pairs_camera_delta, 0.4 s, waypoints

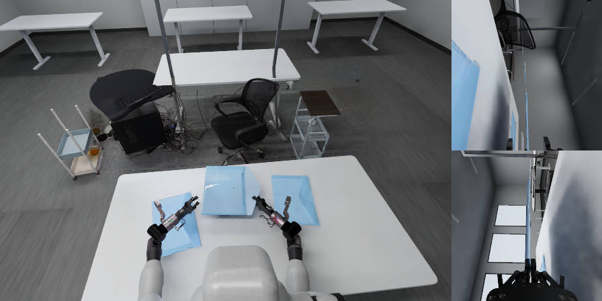R 159 266 1243, -66 -53 54, 2 70 71, 1. L -165 280 1234, 68 -52 52, -1 -71 -70, 49. Camera 1161, -2 -70 -71

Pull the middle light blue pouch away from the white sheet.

R: position x=+0 y=+0 z=+0 rotation rx=+0.1 ry=+0.0 rz=-0.1 grip=-1 | L: position x=+38 y=-6 z=+7 rotation rx=+1.1 ry=+0.5 rz=+0.0 grip=-27
